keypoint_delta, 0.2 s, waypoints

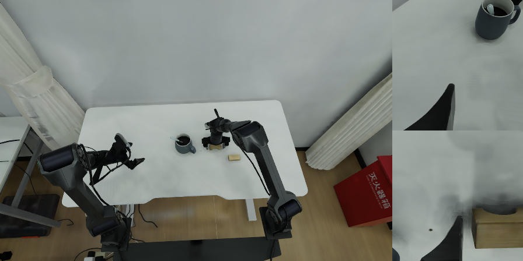R 90 1060 550, 2 100 2, 100 -2 5, 83. L -289 912 445, 58 66 48, 65 -1 -76, 99. Camera 1079, -1 85 52, 100 1 0

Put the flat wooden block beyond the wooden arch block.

R500500500495500500504500500 L500500500503500497497500503
